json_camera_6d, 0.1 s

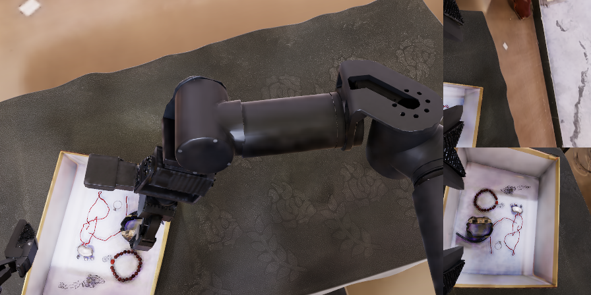R -155 126 982, -39 36 84, 6 -91 42, 76. L -368 113 868, -2 -64 77, 100 1 3, 82. Camera 1165, 0 -26 -97
{"right": {"position": [-0.155, 0.126, 0.982], "rotation": [-0.917, -0.215, -0.335, 0.060, -0.906, 0.419], "gripper": 0.076}, "left": {"position": [-0.368, 0.113, 0.868], "rotation": [0.029, -0.771, -0.636, 0.999, 0.010, 0.034], "gripper": 0.082}}

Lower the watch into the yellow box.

{"right": {"position": [-0.136, 0.108, 0.953], "rotation": [-0.934, -0.207, -0.291, 0.067, -0.902, 0.427], "gripper": 0.082}, "left": {"position": [-0.368, 0.113, 0.868], "rotation": [0.029, -0.771, -0.636, 0.999, 0.010, 0.034], "gripper": 0.082}}
